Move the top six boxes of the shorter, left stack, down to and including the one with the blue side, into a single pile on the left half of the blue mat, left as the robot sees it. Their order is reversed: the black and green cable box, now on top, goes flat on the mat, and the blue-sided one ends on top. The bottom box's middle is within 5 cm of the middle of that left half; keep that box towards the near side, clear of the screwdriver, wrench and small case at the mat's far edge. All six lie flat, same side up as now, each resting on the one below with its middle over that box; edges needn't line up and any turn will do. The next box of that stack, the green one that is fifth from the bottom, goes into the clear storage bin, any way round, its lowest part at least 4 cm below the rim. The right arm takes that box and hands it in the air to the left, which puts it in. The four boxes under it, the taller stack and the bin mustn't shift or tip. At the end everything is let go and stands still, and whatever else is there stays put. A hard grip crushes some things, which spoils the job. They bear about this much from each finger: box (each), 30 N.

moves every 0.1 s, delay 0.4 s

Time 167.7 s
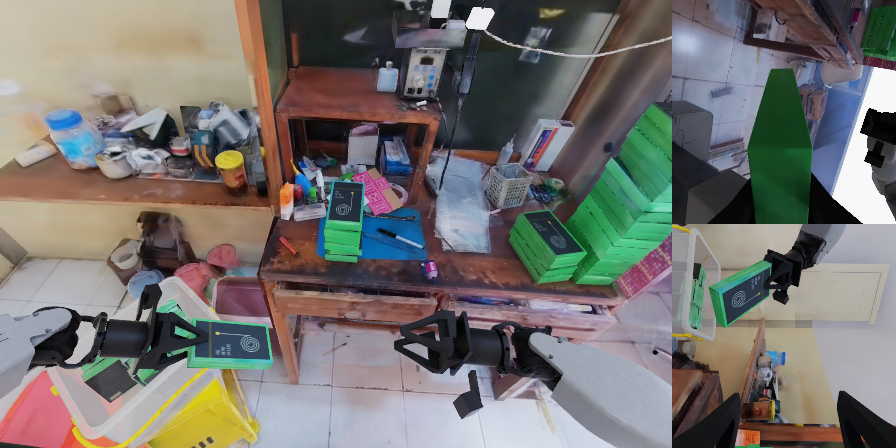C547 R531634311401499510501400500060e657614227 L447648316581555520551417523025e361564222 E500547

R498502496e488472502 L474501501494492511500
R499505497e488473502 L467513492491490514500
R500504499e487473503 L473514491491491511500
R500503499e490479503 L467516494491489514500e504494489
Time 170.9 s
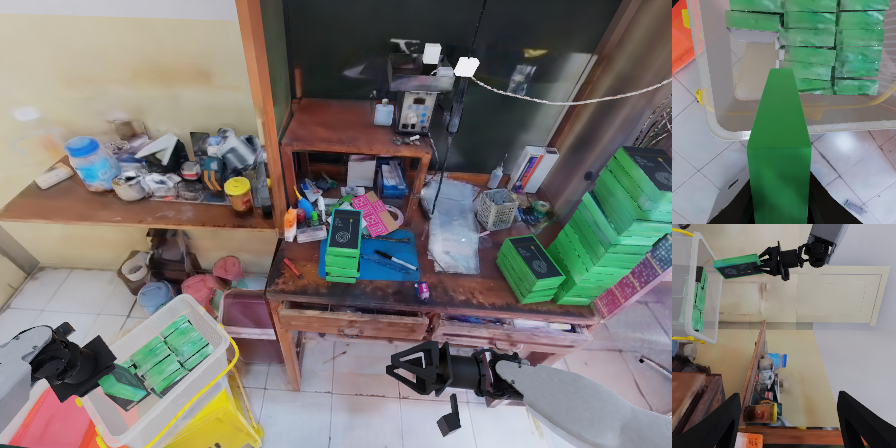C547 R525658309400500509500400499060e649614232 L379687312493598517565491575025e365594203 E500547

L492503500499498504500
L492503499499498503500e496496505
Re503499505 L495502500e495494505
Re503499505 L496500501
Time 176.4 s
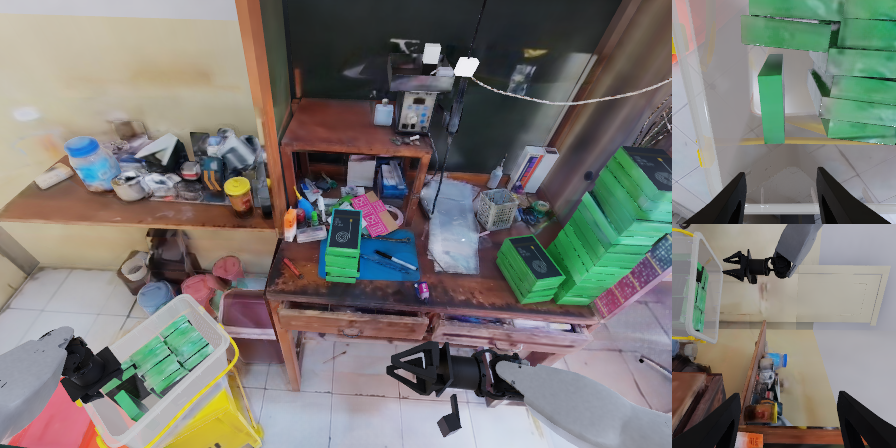C547 R525658309400500509500400500060e650613233 L365717315499600500563501578043e376611220 E500547

hold
hold
hold
hold
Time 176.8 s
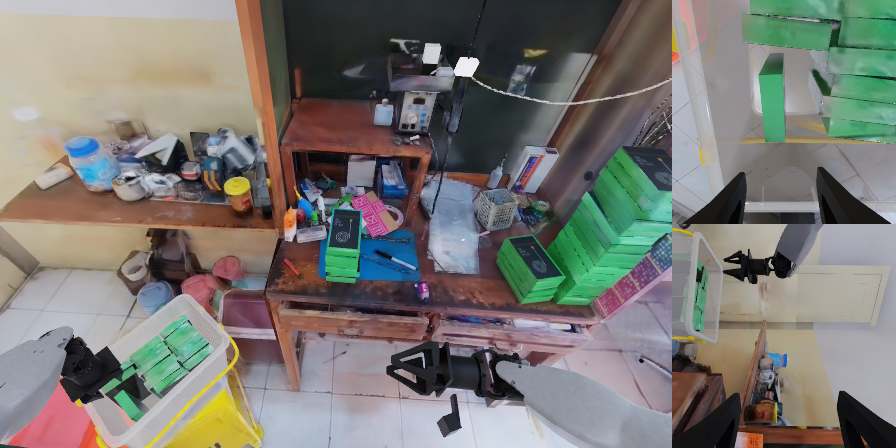C547 R525658309400500509500400500060e650613233 L366717315499600500563501578043e376611220 E500547

hold
hold
hold
hold
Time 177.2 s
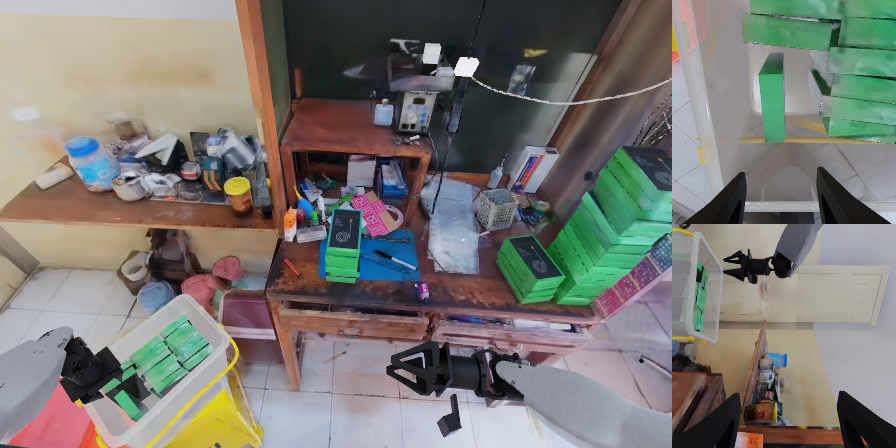C547 R525658309400500509500400500060e650613233 L366717315499600500562501578043e376611220 E500547

hold
hold
hold
hold
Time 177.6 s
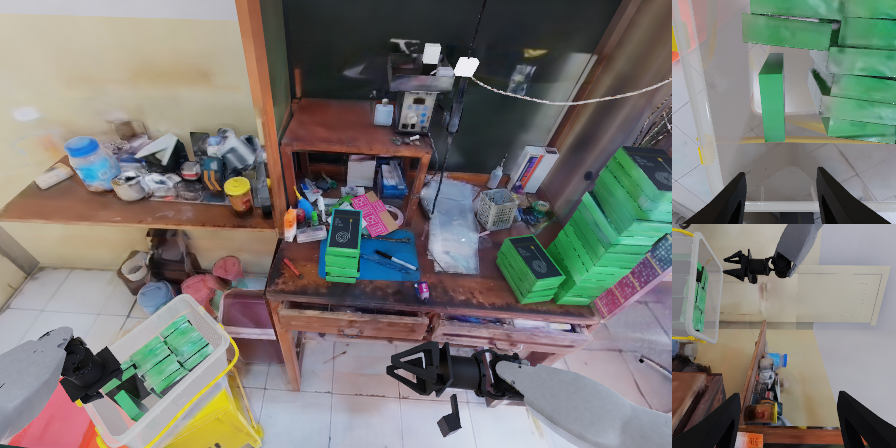C547 R525658309400500509500400500060e650613233 L366717315499600500562501578043e376611220 E500547

done
